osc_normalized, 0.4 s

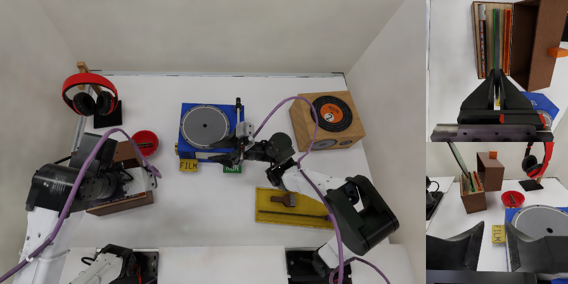R 313 35 191, 9 99 6, 100 -9 0, 36. L 186 318 256, 25 6 -97, 94 24 26, 5. Camera 35 49 887, 41 -2 -91, -1 -100 2

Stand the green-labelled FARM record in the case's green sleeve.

[0.000, 0.000, 0.000, 0.000, 0.000, 0.000, 0.19, 0.063, 0.021, -0.038, -0.028, 0.116, -0.013, 1.00]
